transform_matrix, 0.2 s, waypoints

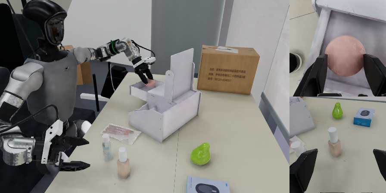R 283 -288 144, 81 50 -31, 50 -86 -7, 80. L 316 279 119, 59 -17 -79, -24 -97 2, 46. Camera 561 -673 566, -24 85 -48, 96 27 0
right matrix: 0.306 0.501 0.809 0.283 0.097 -0.862 0.497 -0.288 0.947 -0.074 -0.313 0.144; gripper: 0.080
left matrix: 0.769 -0.243 0.591 0.316 -0.179 -0.970 -0.167 0.279 0.614 0.023 -0.789 0.119; gripper: 0.046

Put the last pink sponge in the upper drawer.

left matrix: 0.764 -0.238 0.599 0.320 -0.182 -0.971 -0.154 0.278 0.618 0.009 -0.786 0.097; gripper: 0.035
